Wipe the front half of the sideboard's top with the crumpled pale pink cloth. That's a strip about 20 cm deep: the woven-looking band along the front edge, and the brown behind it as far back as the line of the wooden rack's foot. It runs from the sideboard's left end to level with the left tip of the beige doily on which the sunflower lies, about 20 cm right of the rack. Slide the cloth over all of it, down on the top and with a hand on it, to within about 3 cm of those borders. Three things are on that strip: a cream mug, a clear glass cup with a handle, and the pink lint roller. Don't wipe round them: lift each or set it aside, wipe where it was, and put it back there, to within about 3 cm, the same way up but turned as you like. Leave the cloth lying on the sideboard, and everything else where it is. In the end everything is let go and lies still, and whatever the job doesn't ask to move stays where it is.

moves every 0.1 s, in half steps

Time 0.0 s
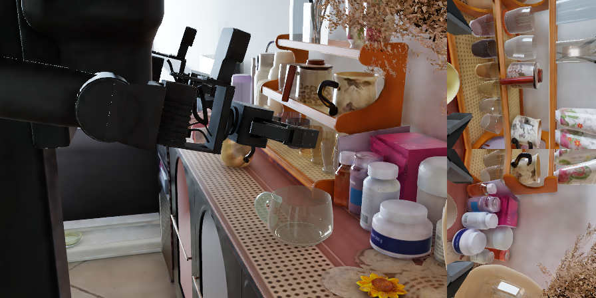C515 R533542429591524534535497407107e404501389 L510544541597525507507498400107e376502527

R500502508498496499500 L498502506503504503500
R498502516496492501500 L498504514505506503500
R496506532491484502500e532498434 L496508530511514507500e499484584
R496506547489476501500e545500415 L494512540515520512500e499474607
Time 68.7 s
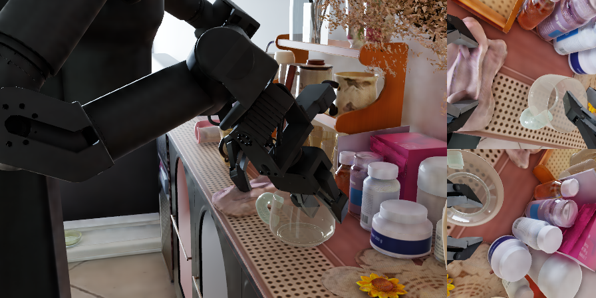C515 R542574428552580531567484428047e442528377 L520582474529587461421499439080e494503571

L497506510
L497506510
L497508510
L496508509
L497506510
L497506510
R501490498 L497496510
R501478498 L496486509
R500452494501500496500 L498462508
R497436489503502495500 L498440506
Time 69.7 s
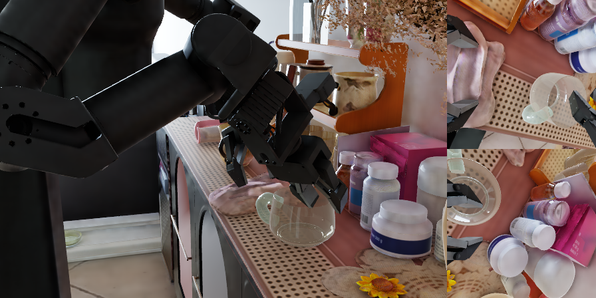C515 R541568427552579532567485427047e441527377 L518577475527589462421499439079e495501572

R485438471510506492500 L497420505
R474448458515510490500 L488410507
R470474451513512491500 L490430508
R473492460510510494500 L494454507
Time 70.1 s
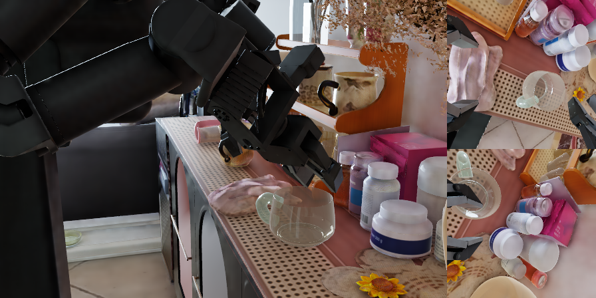C515 R537559421560571537562488423047e427522381 L515563476528588462421499439079e496495575

R478500467507508498500 L494472509
R482500473504506499500 L495476505
R487500478504504499500 L497480505e505482505
R490500483502504499500e479474492 L497484503
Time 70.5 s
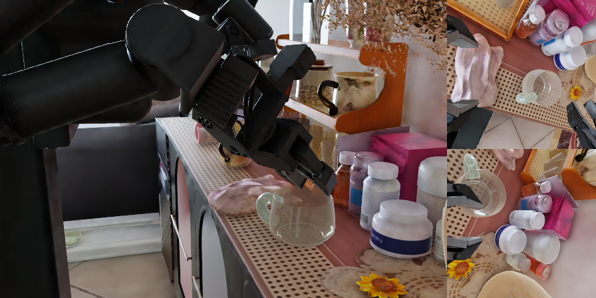C515 R534558417562569538560490421047e419518385 L514559476528588462421499439079e496493576

R490500483502504499500e481472485 L498488506
R490498483502502499500 L497486505
R491500481503504497500 L497484505
R493500488 L499488504
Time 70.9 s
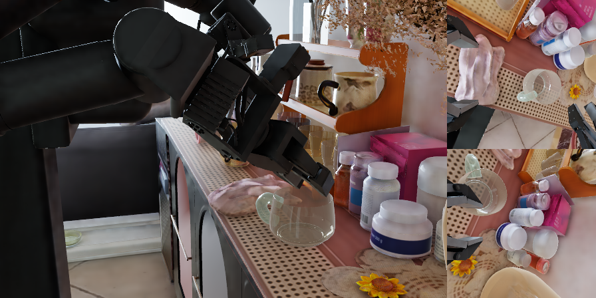C515 R533557415564566538558491419047e415514385 L512557477528588462420499439079e496491577

R494504492e497482481 L501494502
R499502498e502486476 L502496501
R497502495 L502496501
R499500496 L502496501
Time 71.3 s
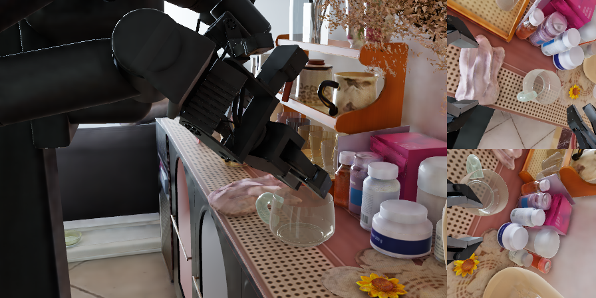C515 R532558414564566538557491418047e414512383 L512556477528588462420499439079e496491577

hold
hold
hold
hold
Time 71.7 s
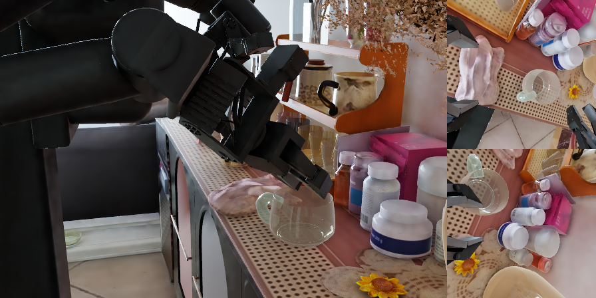C515 R532558414565566538557491418047e414512383 L512556477528588462420499439079e496491577

hold
hold
hold
hold
